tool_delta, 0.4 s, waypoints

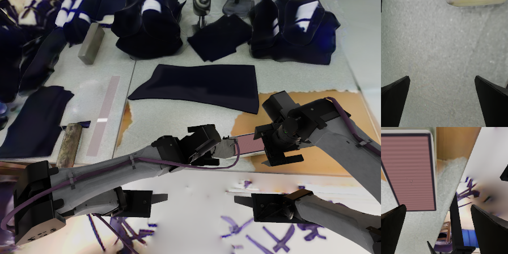R 223 563 140, 9 100 -1, 16 -3 -99, 86. L 8 585 177, 43 80 42, 10 42 -90, 87. Camera 695, -5 92 38, 100 6 0

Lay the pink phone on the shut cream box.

R499498492503498499501 L500500500501500500501
